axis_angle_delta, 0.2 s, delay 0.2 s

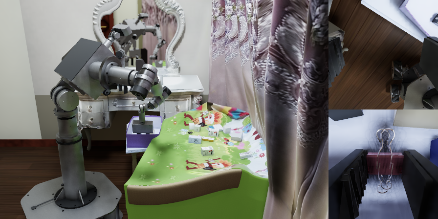R 327 115 -67, 21 27 -94, 78 -63 0, 31. L 351 451 212, -1 0 -100, 3 -100 0, 72. Camera -655 -1512 852, 55 76 -34, 81 -58 0

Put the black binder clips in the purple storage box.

right position: 0.1 0.0 0.1; rotation: 0.80 -0.56 -0.21 0.1; gripper: 4.6
left position: 0.1 -0.3 0.0; rotation: 0.24 -0.08 -0.97 0.1
